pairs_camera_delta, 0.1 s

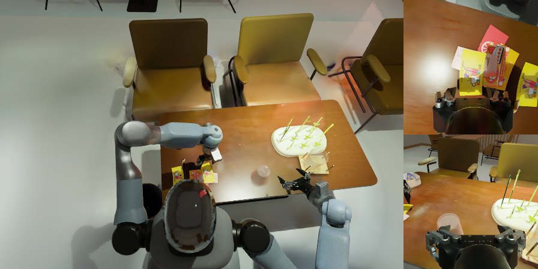R 415 184 1134, -32 -37 87, 92 -33 20, 103. L 26 170 1271, -7 55 83, -94 25 -24, 69. Camera 1231, 2 -50 -87

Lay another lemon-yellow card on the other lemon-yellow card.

L: position x=-2 y=+7 z=+9 rotation rx=-0.2 ry=-0.1 rz=+0.2 grip=+1
